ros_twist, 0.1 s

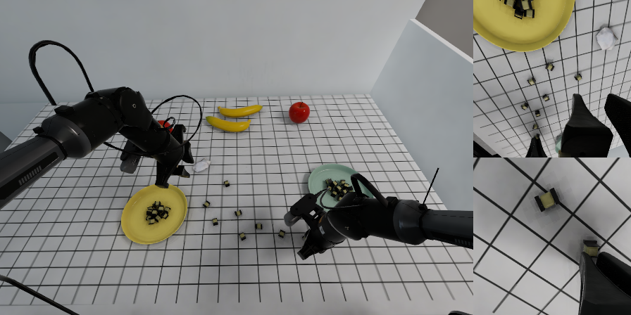R 204 -145 15, 11 9 -99, 61 -79 0, 12. L 333 167 168, 20 -22 -95, 96 -17 24, 30. Camera 28 33 583, 63 2 -78, 0 -100 -3

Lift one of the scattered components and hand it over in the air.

right_twist: {linear: {x: 0.002, y: 0.002, z: 0.057}, angular: {x: 0.00, y: 0.00, z: 0.00}}
right_gripper: {position: 0.000}
left_twist: {linear: {x: 0.000, y: 0.000, z: 0.000}, angular: {x: 0.00, y: 0.00, z: 0.00}}
left_gripper: {position: 0.030}
